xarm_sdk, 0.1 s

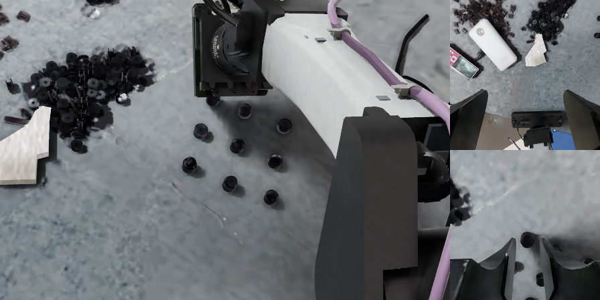R 414 -2 33, 44 19 -88, 39 -92 0, 28. L 282 221 304, 47 -1 -88, -3 -100 0, 87. Camera -1 19 677, 46 -7 -89, 25 -94 21
right.set_servo_cartesian([413.8, -2.0, 33.2, -179.9, -28.6, 23.0])
right.set_gripper_position(275)
left.set_servo_cartesian([281.6, 221.1, 304.0, 179.8, -27.8, -1.4])
left.set_gripper_position(850)

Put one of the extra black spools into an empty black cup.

right.set_servo_cartesian([411.1, -3.3, 30.7, -180.1, -28.0, 23.1])
left.set_servo_cartesian([281.6, 221.1, 304.1, 179.8, -27.8, -1.4])
